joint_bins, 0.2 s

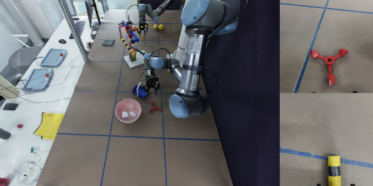R joints 46 -93 98 -50 127 -39, 401 -449 39, -3 21 -98, 99 16 1, 50. L joints -28 -98 -118 -62 -102 -163, 298 466 77, -13 55 -82, 97 23 0, 59. Camera 360 1117 1016, 3 -58 -82, -100 -4 -2

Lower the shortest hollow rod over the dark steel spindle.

127 129 126 129 127 129 146 128 128 128 128 128 128 171
